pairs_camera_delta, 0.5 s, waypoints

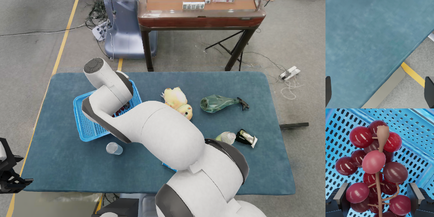R -211 -23 811, 4 36 93, 80 54 -24, 52. L -475 212 538, 3 36 93, 64 71 -30, 85. Camera 872, -3 -36 -93

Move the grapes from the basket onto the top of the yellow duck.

R: position x=+14 y=-6 z=-22 rotation rx=+0.5 ry=+5.6 rz=+14.3 grip=+1 | L: rotation rx=+0.0 ry=+0.0 rz=+0.1
